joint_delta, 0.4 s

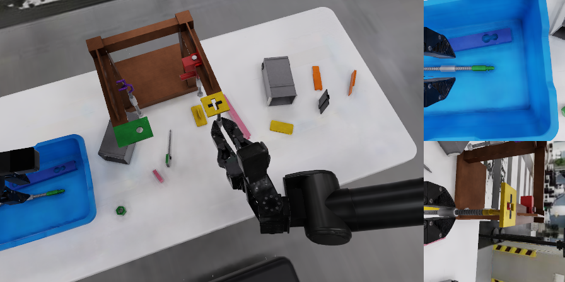R joints -43 -44 93 -110 -57 -12 -67, 484 -92 171, 94 6 -33, 8 -100 3, 13. L joints -53 50 -62 -67 -20 5 -74, 512 403 96, 2 1 -100, -99 13 -2, 27. Camera 227 17 817, 33 -11 -94, -32 -95 0

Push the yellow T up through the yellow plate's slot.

R512535492523513480471487 L500500500500500500500501
